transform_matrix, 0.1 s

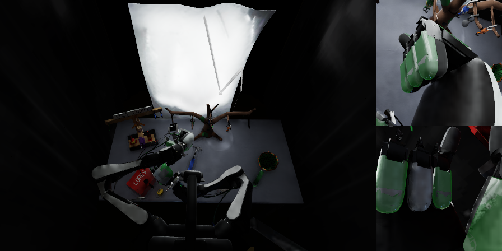R 292 216 115, 0 82 -58, -52 -49 -69, 38, tips 39 104 68, 42 40 75, 23 75 5, 37 73 -8, 46 76 -27. L 448 105 270, 49 54 -68, 46 -83 -33, 68, tips 17 -119 84, 20 -26 87, 17 -74 18, 35 -74 8, 51 -73 -3. Camera -157 2 1291, 56 2 -83, 4 -100 0
right matrix: 0.851 -0.525 -0.004 0.292 -0.301 -0.495 0.815 0.216 -0.430 -0.693 -0.579 0.115; gripper: 0.038; thumb: 0.039 0.104 0.068; index: 0.042 0.040 0.075; middle: 0.023 0.075 0.005; ring: 0.037 0.073 -0.008; little: 0.046 0.076 -0.027
left matrix: 0.745 0.456 0.487 0.448 0.152 -0.827 0.542 0.105 0.650 -0.329 -0.685 0.270; gripper: 0.068; thumb: 0.017 -0.119 0.084; index: 0.020 -0.026 0.087; middle: 0.017 -0.074 0.018; ring: 0.035 -0.074 0.008; little: 0.051 -0.073 -0.003

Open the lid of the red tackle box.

right matrix: 0.857 -0.516 -0.008 0.292 -0.290 -0.494 0.819 0.219 -0.426 -0.700 -0.573 0.132; gripper: 0.035; thumb: 0.039 0.105 0.068; index: 0.042 0.039 0.075
left matrix: 0.744 0.456 0.488 0.448 0.151 -0.827 0.542 0.102 0.651 -0.330 -0.684 0.271; gripper: 0.074
